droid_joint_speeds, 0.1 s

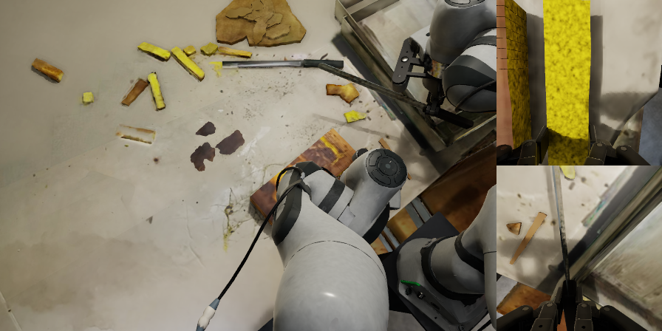R joints 42 -37 -75 -151 -55 112 -21, 280 -539 136, -25 -15 -96, 51 -86 0, 17. L joints -54 29 -11 -120 12 148 13, 245 -224 31, 2 0 -100, -100 -4 -2, 47. Camera 233 58 943, 24 -19 -95, -61 -79 0

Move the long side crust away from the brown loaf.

[0.00, 0.00, 0.00, 0.00, 0.00, 0.00, 0.00, 1.00, 0.01, -0.09, -0.01, 0.00, -0.03, -0.08, 0.01, 0.48]
